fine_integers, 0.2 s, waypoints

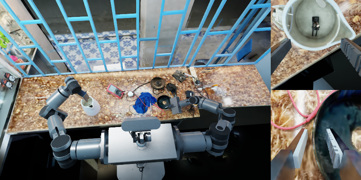R 369 -272 22, 10 59 -80, 99 1 13, 22. L 421 433 233, -1 0 -100, -59 -81 0, 59. Camera -110 17 1332, 47 -1 -88, -6 -100 -2
36938,-27213,2243,-18456,-19492,-7501,2201,42117,43304,23342,-29856,9720,160,5870

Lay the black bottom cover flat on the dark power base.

36873,-27250,1525,-18374,-19480,-7540,1657,42114,43303,23336,-29842,9747,176,5792
